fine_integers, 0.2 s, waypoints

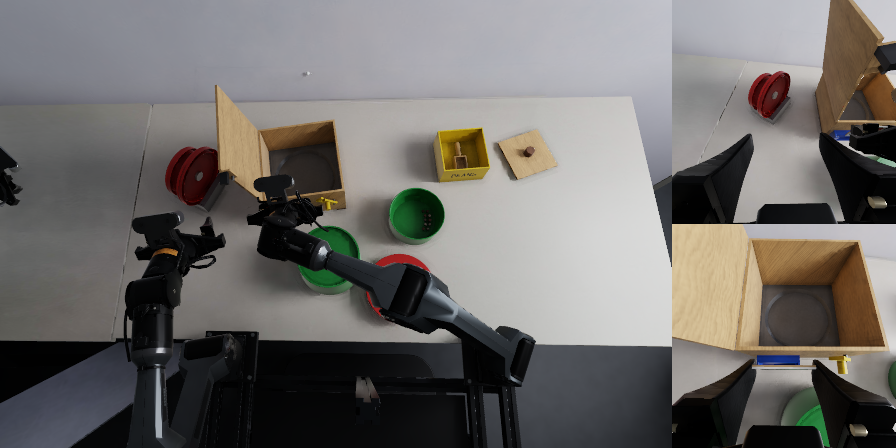R 327 162 143, 58 6 -82, 12 -99 1, 62. L 241 341 256, 76 12 -64, 16 -99 -1, 75. Camera -1 1 1031, 30 5 -95, 1 -100 -5
32684,16160,14258,-29643,-1878,-9449,6246,24136,34112,25599,-27746,-2152,-12940,7521

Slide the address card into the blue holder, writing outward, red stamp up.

33011,16778,13365,-29527,-1912,-9911,2134,23558,34988,25432,-27633,-2514,-12531,7608
